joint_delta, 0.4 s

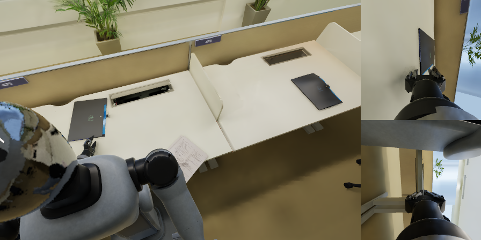R joints -128 78 22 67 -76 -3 86, 16 -272 2, 100 -2 1, -1 0 100, 4. L joints 90 -69 -14 -106 -104 -9 -15, 468 138 33, 87 -21 -44, 42 -10 90, 45. Camera -171 -217 1066, 49 -19 -85, -33 -94 1

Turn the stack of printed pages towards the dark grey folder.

R499501501501500500500517 L500500500500500500500501
